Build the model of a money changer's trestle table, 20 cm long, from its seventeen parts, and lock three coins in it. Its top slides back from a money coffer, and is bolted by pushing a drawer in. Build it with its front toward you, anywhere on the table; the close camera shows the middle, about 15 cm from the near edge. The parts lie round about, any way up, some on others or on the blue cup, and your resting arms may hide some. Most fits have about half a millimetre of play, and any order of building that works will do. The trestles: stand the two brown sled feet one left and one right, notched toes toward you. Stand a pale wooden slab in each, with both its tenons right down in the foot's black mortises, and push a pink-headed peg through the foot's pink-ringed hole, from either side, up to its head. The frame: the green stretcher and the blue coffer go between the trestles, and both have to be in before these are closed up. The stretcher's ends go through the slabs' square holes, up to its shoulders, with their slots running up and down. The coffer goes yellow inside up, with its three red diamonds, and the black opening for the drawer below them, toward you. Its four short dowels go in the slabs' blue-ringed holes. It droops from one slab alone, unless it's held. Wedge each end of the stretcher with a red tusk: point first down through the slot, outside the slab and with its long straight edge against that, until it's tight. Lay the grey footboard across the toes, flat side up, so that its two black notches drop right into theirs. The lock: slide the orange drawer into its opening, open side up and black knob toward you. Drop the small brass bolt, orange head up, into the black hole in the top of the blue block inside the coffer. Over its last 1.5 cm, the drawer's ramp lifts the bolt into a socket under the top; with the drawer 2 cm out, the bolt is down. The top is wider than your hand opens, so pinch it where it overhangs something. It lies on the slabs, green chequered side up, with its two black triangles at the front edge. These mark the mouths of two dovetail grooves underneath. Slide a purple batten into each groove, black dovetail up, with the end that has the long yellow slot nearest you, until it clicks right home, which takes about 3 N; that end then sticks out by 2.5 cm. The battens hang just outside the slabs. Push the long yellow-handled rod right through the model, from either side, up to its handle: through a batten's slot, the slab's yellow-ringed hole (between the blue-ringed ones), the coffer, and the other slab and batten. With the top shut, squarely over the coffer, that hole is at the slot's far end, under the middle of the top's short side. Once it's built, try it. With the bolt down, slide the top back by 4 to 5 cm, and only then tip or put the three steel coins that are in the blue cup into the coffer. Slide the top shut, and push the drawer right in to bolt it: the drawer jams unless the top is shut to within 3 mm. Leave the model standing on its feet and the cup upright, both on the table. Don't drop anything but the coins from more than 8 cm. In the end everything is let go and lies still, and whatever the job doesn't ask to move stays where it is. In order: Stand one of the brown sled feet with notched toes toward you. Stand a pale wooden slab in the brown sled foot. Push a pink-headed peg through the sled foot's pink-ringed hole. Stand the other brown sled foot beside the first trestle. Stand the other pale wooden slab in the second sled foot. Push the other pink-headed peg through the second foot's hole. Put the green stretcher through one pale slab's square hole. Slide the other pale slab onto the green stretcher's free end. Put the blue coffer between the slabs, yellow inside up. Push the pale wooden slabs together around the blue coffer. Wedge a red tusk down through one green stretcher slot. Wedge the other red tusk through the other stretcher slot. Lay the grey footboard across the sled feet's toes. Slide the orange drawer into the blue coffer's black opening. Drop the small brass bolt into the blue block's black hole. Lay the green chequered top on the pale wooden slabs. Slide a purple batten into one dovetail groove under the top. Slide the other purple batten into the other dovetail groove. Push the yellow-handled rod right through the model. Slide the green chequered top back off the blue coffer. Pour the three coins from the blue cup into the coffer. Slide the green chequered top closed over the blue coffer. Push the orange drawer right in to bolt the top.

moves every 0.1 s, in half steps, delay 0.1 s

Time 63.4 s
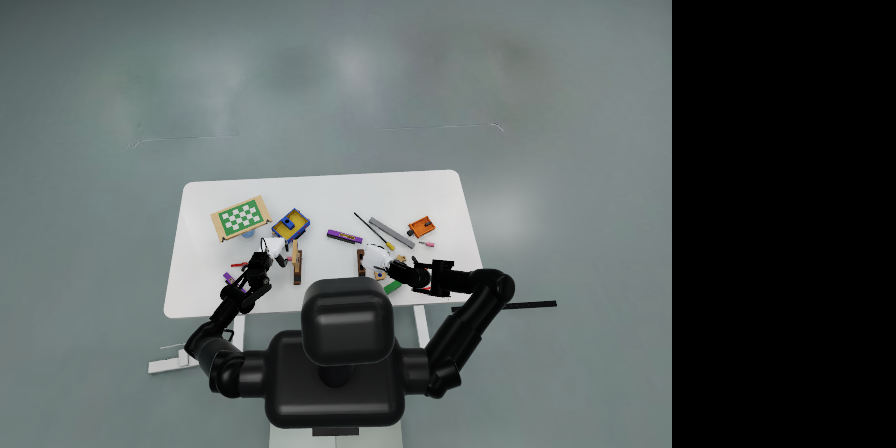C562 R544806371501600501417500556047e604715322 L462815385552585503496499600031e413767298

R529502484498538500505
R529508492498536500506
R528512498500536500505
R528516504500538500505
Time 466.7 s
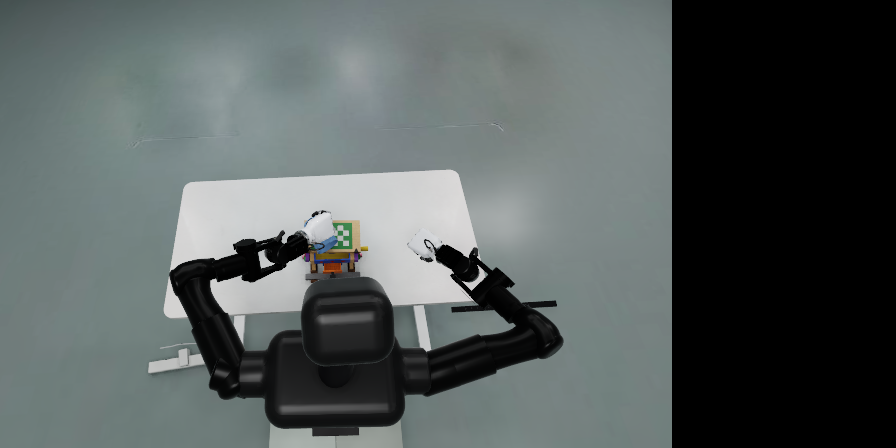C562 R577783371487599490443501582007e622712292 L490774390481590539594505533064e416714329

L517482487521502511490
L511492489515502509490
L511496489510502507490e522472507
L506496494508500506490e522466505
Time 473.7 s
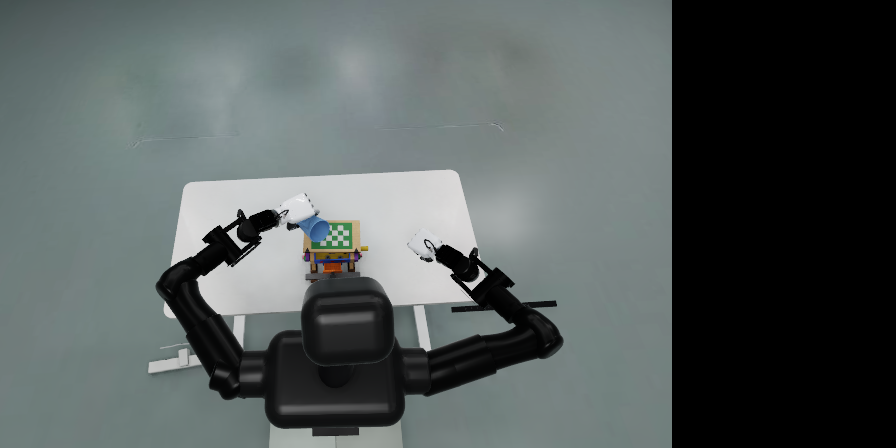C562 R577783371487599490443501582007e622712292 L480771398528596505579474555063e408713323

L448518505499470476490
L450520505497470476490
L452522505497470476490
L452524505499470476490
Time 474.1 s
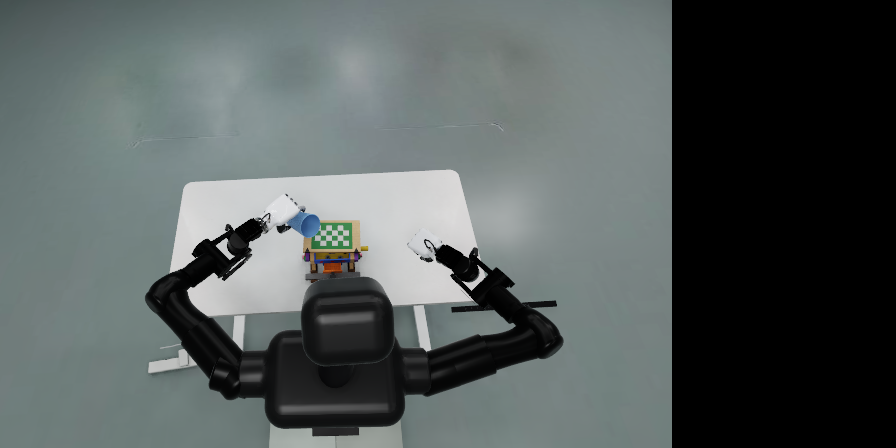C562 R577783371487599490443501582007e622712292 L471773400543589513560461570063e402718317

L452524505499470476490
L452526505498470474490
L452528503498470474490
L452532503497470476490
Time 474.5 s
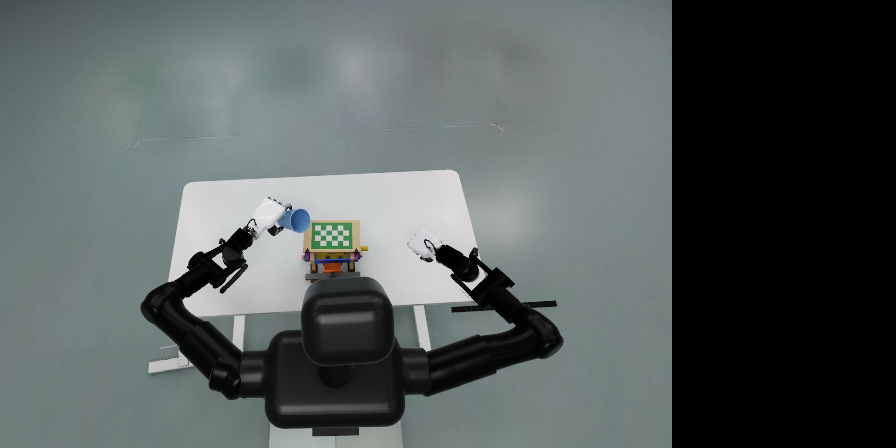C562 R577783371487599490443501582007e622712292 L462776402555580525535451580063e398724313

L454532503499470476490
L456534505499470476490
L456538503497470476490
L458538503497470476490e497552480
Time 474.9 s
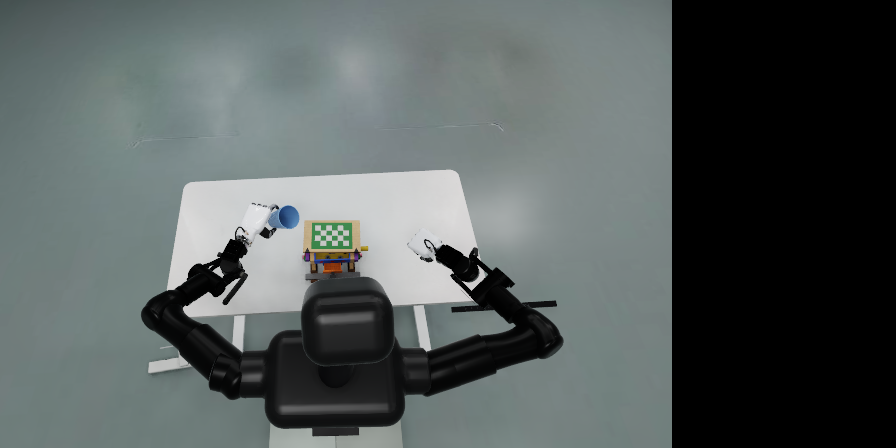C562 R577783371487599490443501582007e622712292 L453781405562569538508447584063e397730310

L458538503497472476490e499558478
L456554497495472476490
L454554499497470476490
L458546503499470476490
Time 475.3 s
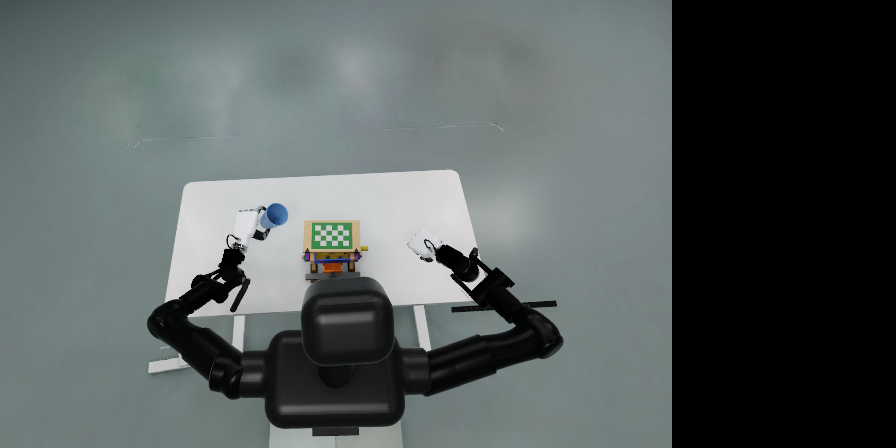C562 R577783371487599490443501582007e622712292 L444786407564557552480447583063e398740307

L460546504498472474490e517564477
L462548504498472474490e522570473
L460568496495472476490
L462562498496470474490
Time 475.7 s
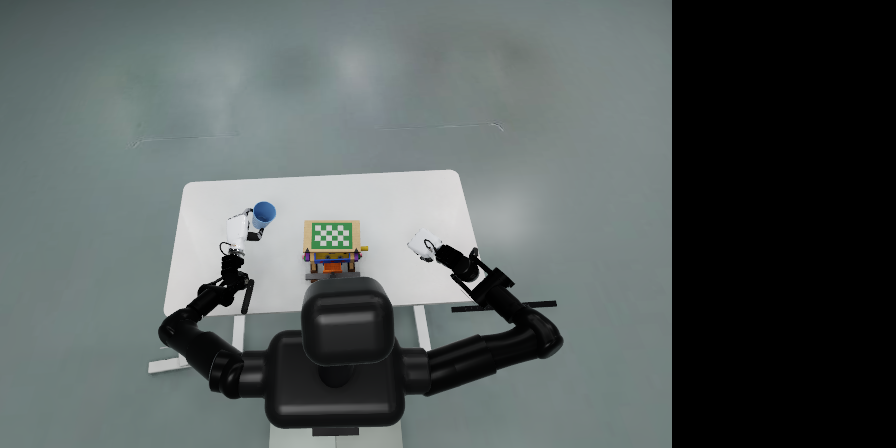C562 R577783371487599490443501582007e622712292 L435794409561545565454453575063e402751303

L464550504500470474490
L466552504499472476490e545564481
L470560498495474478490
L486546495495484486490
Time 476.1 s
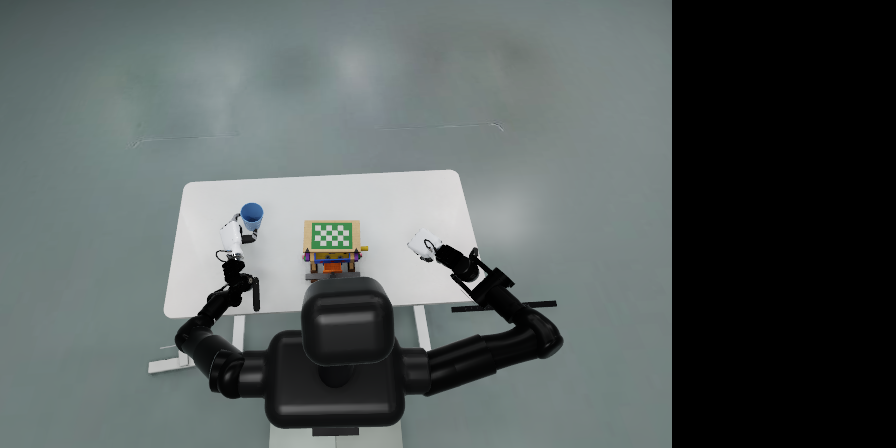C562 R577783371487599490443501582007e622712292 L426802411552535578431464563063e409761301

L488530499499488488490
L482524503501486486490e535534490
L482528501499486488490e539534490
L496534496497490490490
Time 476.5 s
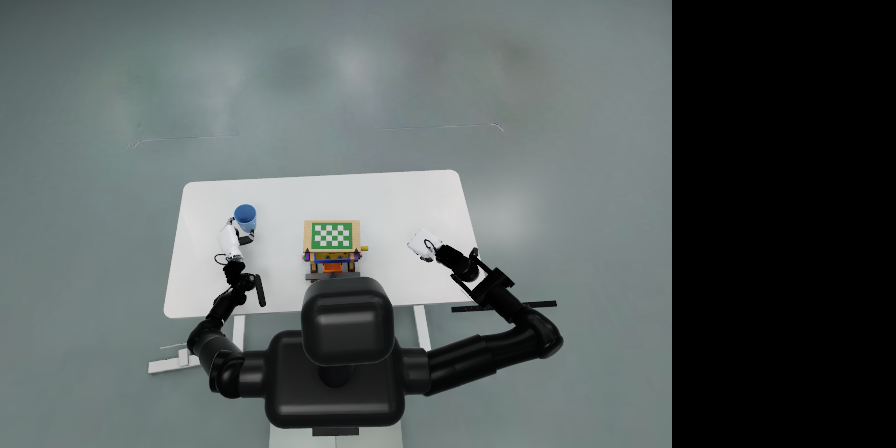C562 R577783371487599490443501582007e622712292 L421806413547530583422470555063e415767300

L500524496498494494490
L496512500500494494490
L492510502500494494490
L492508502500496496490e527520492
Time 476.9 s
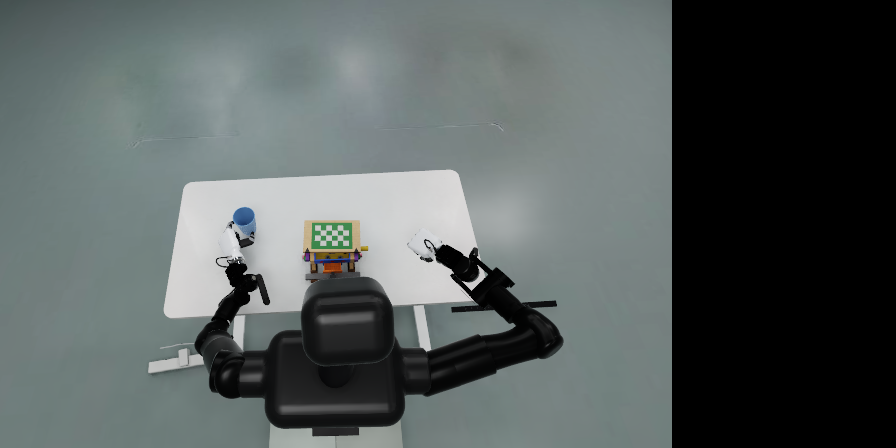C562 R577783371487599490443501582007e622712292 L420809412545529585418474552063e419770300

L494508502500496496490e531520492
L504524494498496494490
L500518498498496494490
L498506500
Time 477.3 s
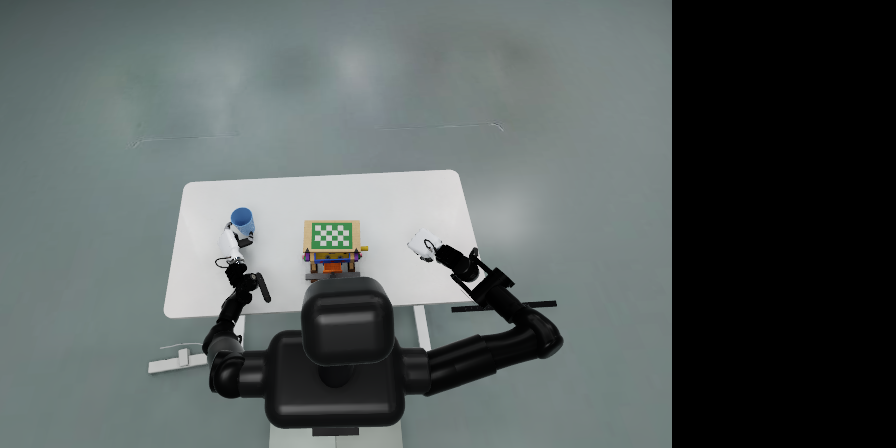C562 R577783371487599490443501582007e622712292 L418811413542527586416477549063e423772299

hold
Le510506497
Le510506497
L506506496
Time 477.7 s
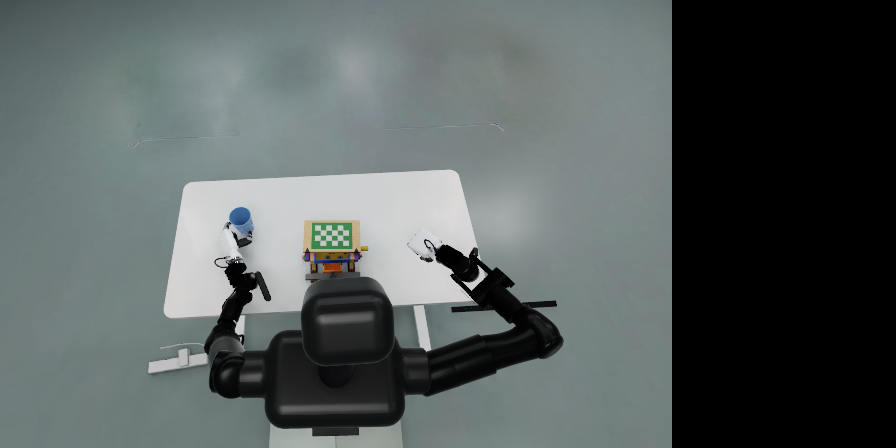C562 R577783371487599490443501582007e622712292 L418811413542527587415477548063e424772300

L504504498
hold
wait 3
L502506498498500502490
L504510496
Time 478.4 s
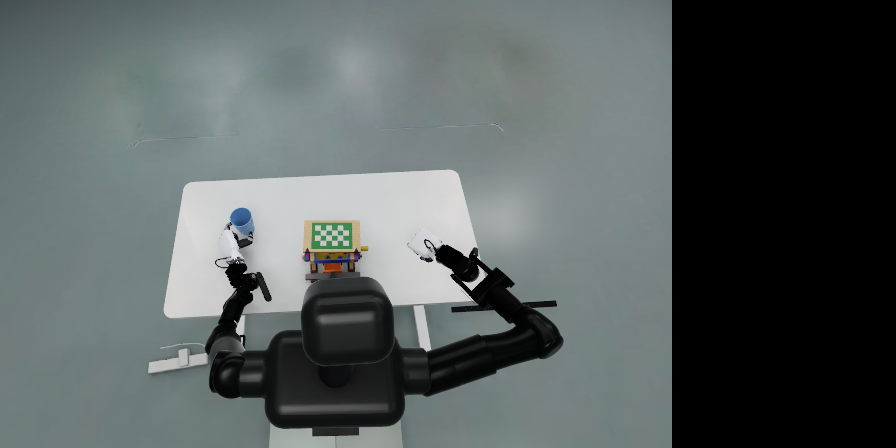C562 R577783371487599490443501582007e622712292 L418811413542527586416477548063e424773299

L504512496498500504490
L504510496
L502510498
L502510500e520508499
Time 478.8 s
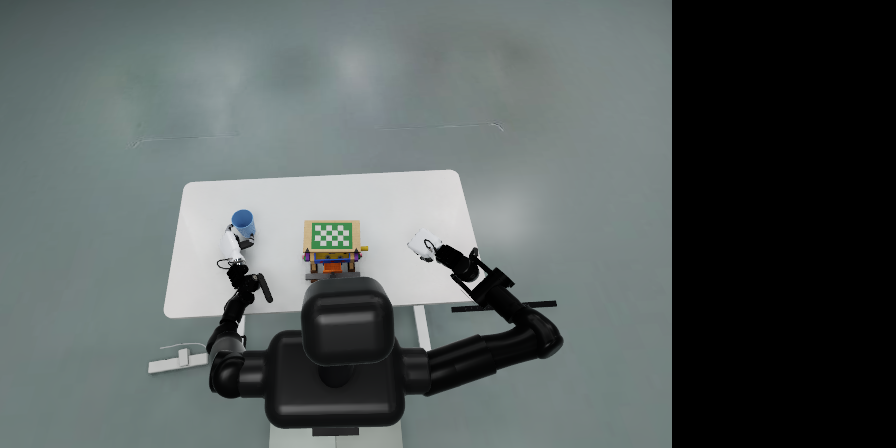C562 R577783371487599490443501582007e622712292 L419814412542529586416476549063e426773299

L500508500e520508499
L508510498498500498536
L502506498498500500536
L498502500498500500524
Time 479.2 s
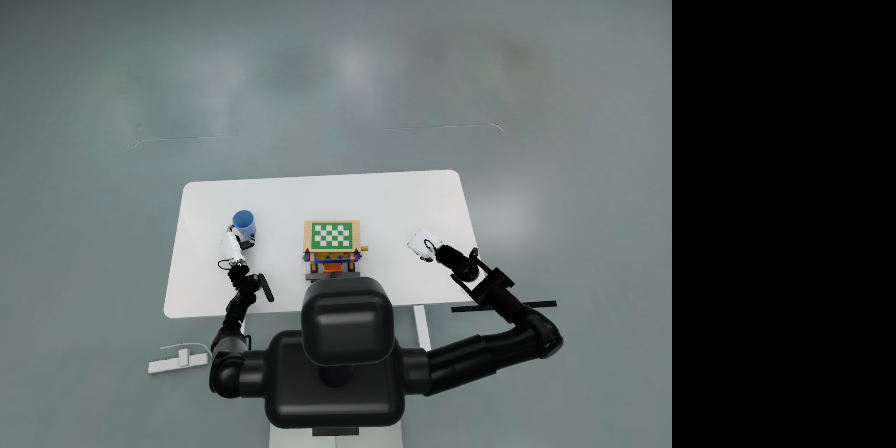C562 R577783371487599490443501582007e622712292 L419815412542529586416476549085e428774299

L500500500500500500505
hold
hold
hold
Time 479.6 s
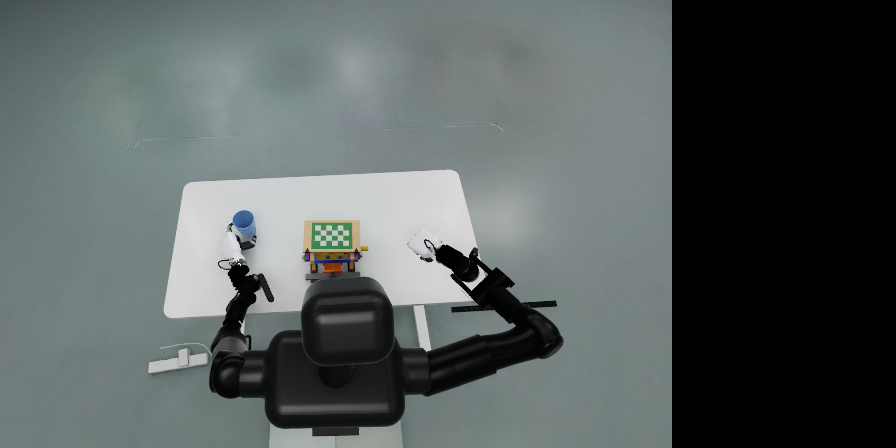C562 R577783371487599490443501582007e622712294 L419815412542529586416476549088e427774299

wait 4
R483490519502498504508 L495498492
R467478540505498510508 L493496486
R457476553507498514518 L487496477
R454484557505498516517 L486494473
R450486557505496516510 L486494469
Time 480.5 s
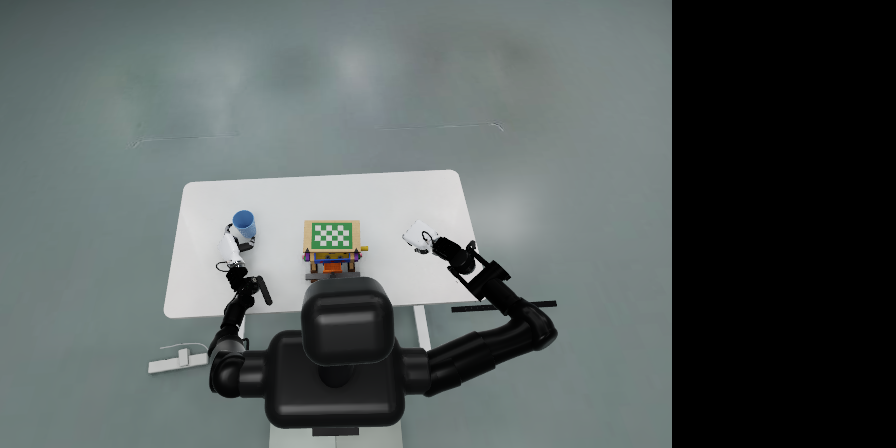C562 R569780381477597493442493581020e620714299 L417813409541528586416476548088e426775295

R468492536503496510500 L489498479e500508472
R466494534501498510518 L491500479e504510472
R457494545501500512518 L496500474
R445492553503498514511 L490496467
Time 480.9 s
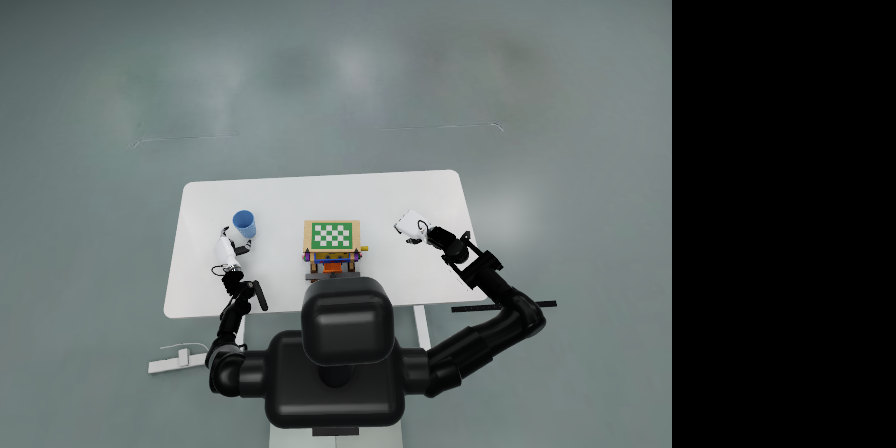C562 R562778389469595494442486581035e617717306 L416812405542529586416476549088e424776290

R462496536501498510500 L487498477
R462498534501498512518 L491500483
R453496543501500514518 L493498486
R443496549501498516510 L491496481e505506478
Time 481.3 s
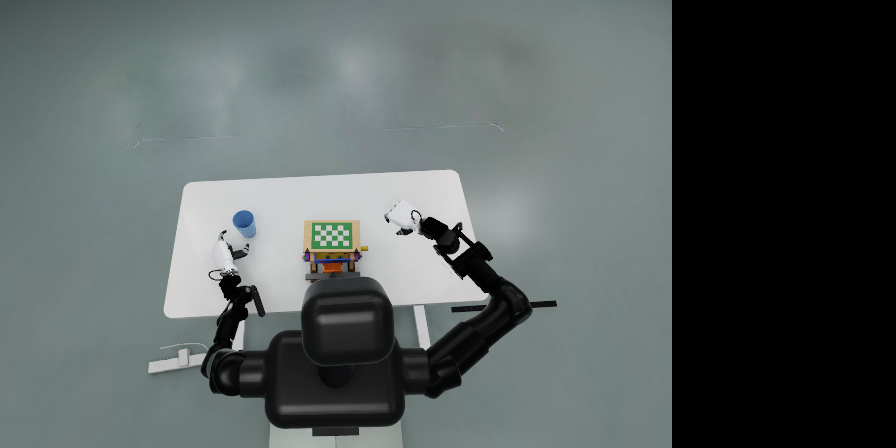C562 R554777398461592495444480580049e612720314 L414810401542529586416476549088e423776285

R458498531501498510500 L493498486e509508483
R458500529501500510518 L504506492
R448498537501500514518 L504504498
R437498542501500516511
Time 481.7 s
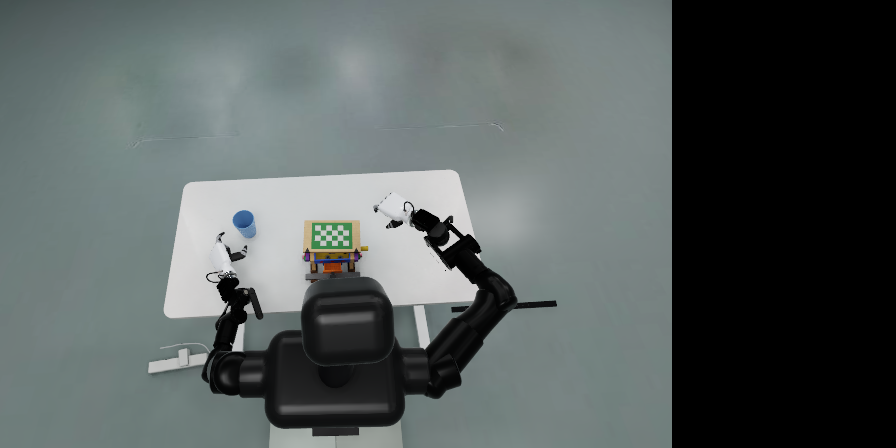C562 R544777405453588496445474580063e606723320 L413810399541529586416476549088e423777283

R456500527501500512500
R456502525501500512516
R446502533501500514516
R432502536501500516509
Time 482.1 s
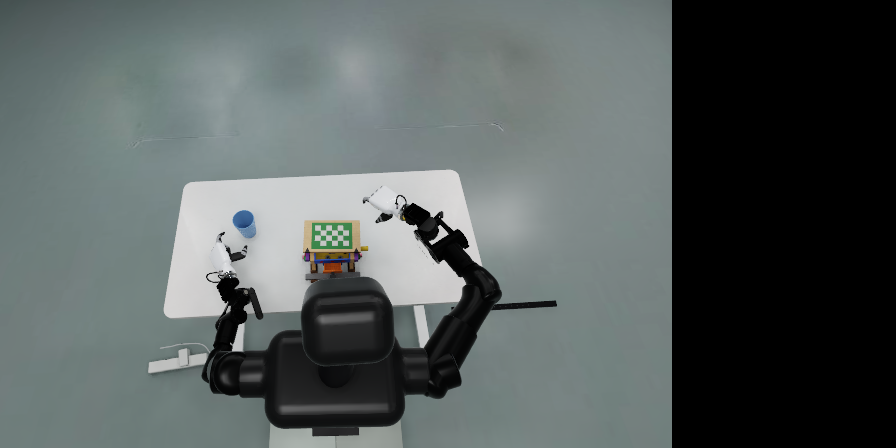C562 R535777412445583498449468580078e599728326 L413810399542529586416476549088e423777283

R452502523499500510500
R453504519499500510507 Le510504499
R442504526501502514507 Le512506499
R428508528501502518500 L504504498
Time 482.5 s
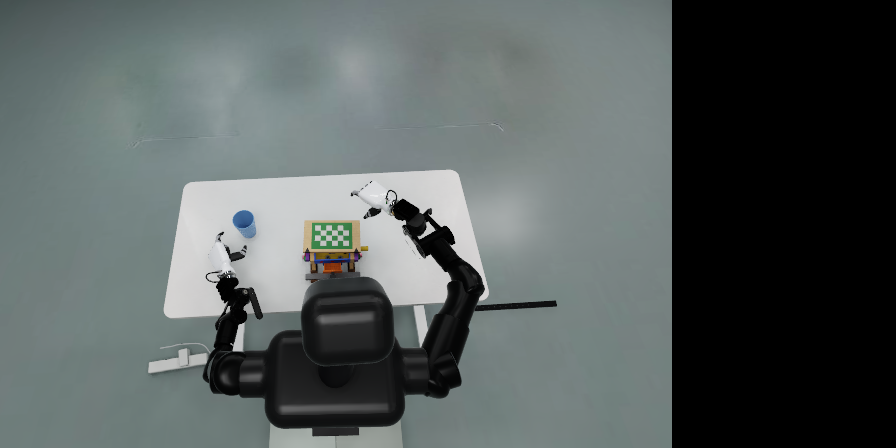C562 R524777418437578499453463580083e590732330 L413810399542529586416476549088e424778283

R451506517499500512500
R451510513499500510500
R445510517501504512500
R441514510499502512500
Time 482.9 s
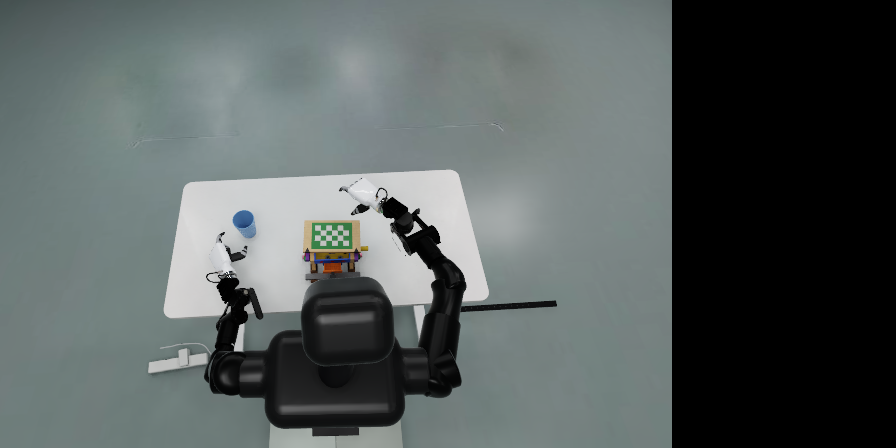C562 R514779421431572500457459581083e581736333 L413810399542529586416476549088e425778283

R453512509499502510500
R470508506
R474510502500500504500
R478510503
